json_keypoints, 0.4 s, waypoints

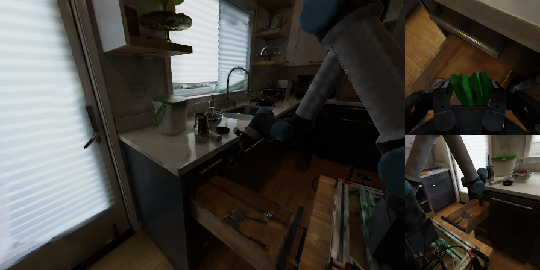R 579 -17 -57, 33 43 -84, 59 -79 -17, 50. Camera 231 582 351, 63 -69 -36, -74 -67 -2
{"arm": {"points": [539.6, -68.4, 44.7, 557.9, 10.6, -50.5, 599.3, -44.9, -62.6]}}

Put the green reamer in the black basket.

{"arm": {"points": [562.9, -128.4, 178.7, 596.0, -64.5, 79.4, 622.0, -107.2, 73.4]}}
